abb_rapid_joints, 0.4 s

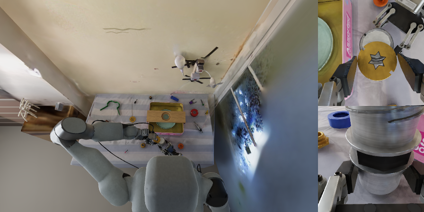R joints -95 69 8 110 -1 0 -14, 316 32 24, 68 64 -34, 69 -73 0, 56. L joints -64 -50 129 -125 -68 3 12, 312 61 131, 4 -52 -85, -100 3 -7, 55. Camera 36 25 1293, 43 1 -90, 0 -100 -1
T_ROB_R: MoveAbsJ [-94.9,69.5,8.0,110.4,-0.8,0.4,-14.3], vmax, fine, tool0;
T_ROB_R: g_MoveTo 55.9;
T_ROB_L: MoveAbsJ [-63.7,-50.0,128.9,-125.2,-68.1,3.1,11.8], vmax, fine, tool0;
T_ROB_L: g_MoveTo 54.7;

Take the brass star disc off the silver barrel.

T_ROB_R: g_MoveTo 42.3;
T_ROB_L: MoveAbsJ [-76.5,-35.2,151.8,-124.0,-49.6,-5.7,13.5], vmax, fine, tool0;
T_ROB_L: g_MoveTo 40.3;
